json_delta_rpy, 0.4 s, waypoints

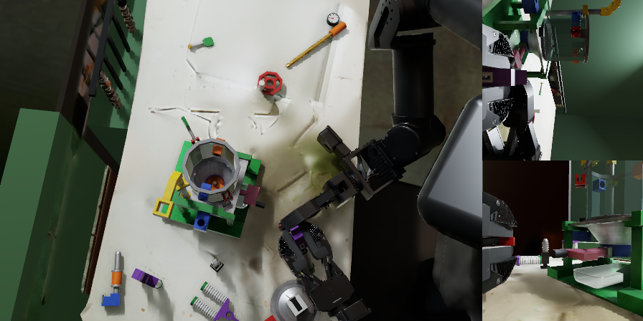R 261 -2 66, 68 73 -1, 1 -2 -100, 11. L 242 11 79, 70 -72 1, -72 -70 1, 20. Camera 304 198 1105, 8 -29 -96, -97 -26 0

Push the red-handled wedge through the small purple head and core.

{"right": {"position": {"x": -5.8, "y": -2.7, "z": -2.7}, "rotation": {"roll": 0.1, "pitch": 0.3, "yaw": -1.6}, "grip": 0.00}, "left": {"position": {"x": 5.6, "y": 3.4, "z": 1.0}, "rotation": {"roll": -0.1, "pitch": -0.1, "yaw": 0.9}, "grip": 0.07}}
